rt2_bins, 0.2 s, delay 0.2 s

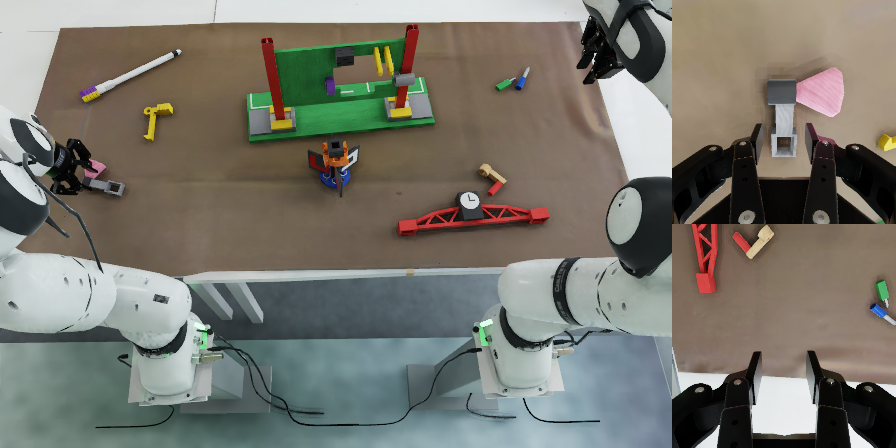R 444 -510 319, -1 0 -100, 100 7 -1, 39. L 361 627 58, 15 -16 -98, 96 -22 18, 45. Camera -249 16 1089, 42 0 -91, -2 -100 -1

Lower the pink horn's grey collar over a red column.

0 128 128 128 128 128 128 140 129 127 120 128 128 128 125
